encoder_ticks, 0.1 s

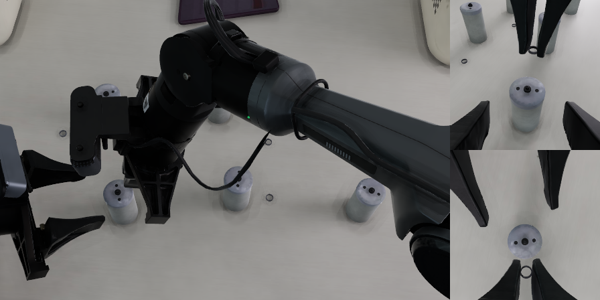R joints 46 117 -91 21 56 -60, 274 76 111, -3 37 -93, 99 11 1, 12. L joints 6 103 -23 83 -60 -15, 255 138 84, 31 -83 -46, -93 -36 0, 61. Camera -2 -6 701, 46 -3 -89, -1 -100 3
2571,3379,1012,2284,2680,1365,12,2115,3225,1791,2990,1366,1878,61

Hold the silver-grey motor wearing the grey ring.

2571,3379,1012,2284,2680,1365,11,2117,3231,1790,2992,1365,1878,62
